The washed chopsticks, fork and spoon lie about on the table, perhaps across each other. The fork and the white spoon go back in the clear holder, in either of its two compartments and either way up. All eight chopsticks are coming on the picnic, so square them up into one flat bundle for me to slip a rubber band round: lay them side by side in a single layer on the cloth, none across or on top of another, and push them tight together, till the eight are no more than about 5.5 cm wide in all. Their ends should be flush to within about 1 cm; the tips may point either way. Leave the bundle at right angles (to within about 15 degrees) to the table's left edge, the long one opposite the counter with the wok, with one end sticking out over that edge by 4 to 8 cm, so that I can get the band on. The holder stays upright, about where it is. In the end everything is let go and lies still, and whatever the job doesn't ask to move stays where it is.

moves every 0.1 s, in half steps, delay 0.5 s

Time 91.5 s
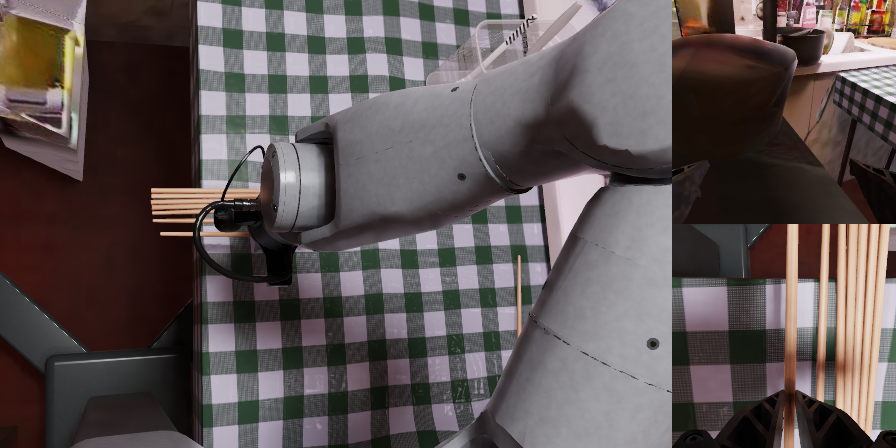C570 R542703281500600500495500600005e573567281 L404670270531530590595497468083e421614153

R497512504
R498522508
R495528512
R495528512
R494528510
R494526510
R495516507
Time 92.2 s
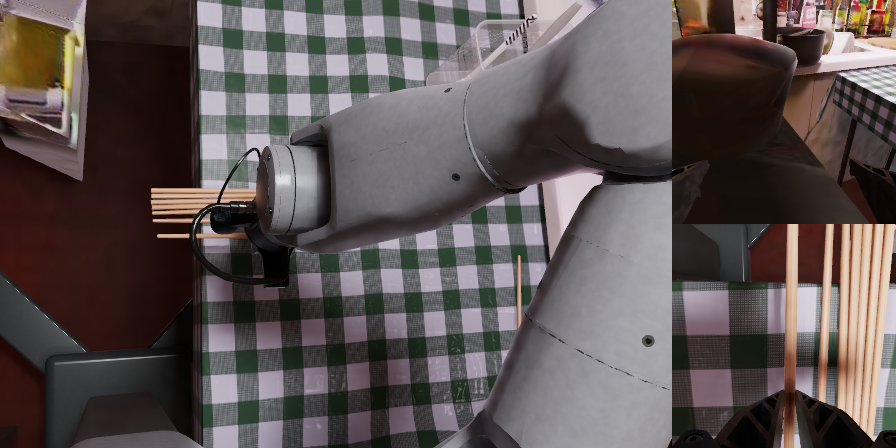C570 R542705281500600500495500600005e572569282 L404670270531530590595497468083e421614153

R498514505
R499516503
R498514505
R498508510
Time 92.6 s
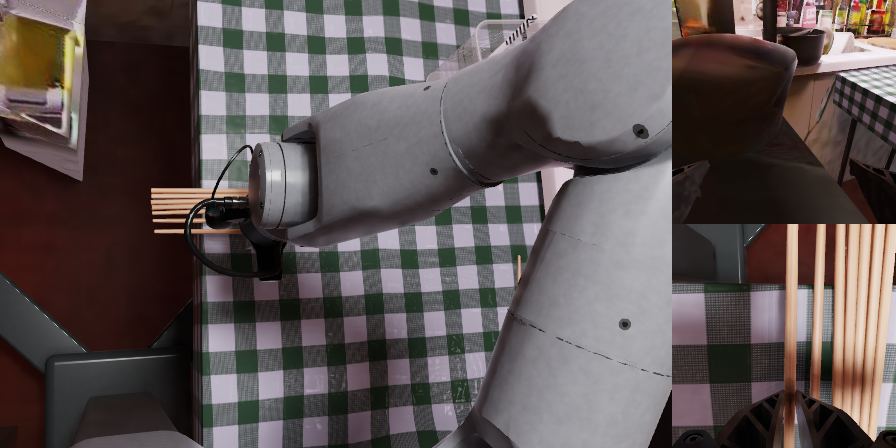C570 R541711283500600500495500600005e571573284 L404670270531530590595497468083e421614153

R498502513
R499500512
R499500507500498500514
R500500504500498500505
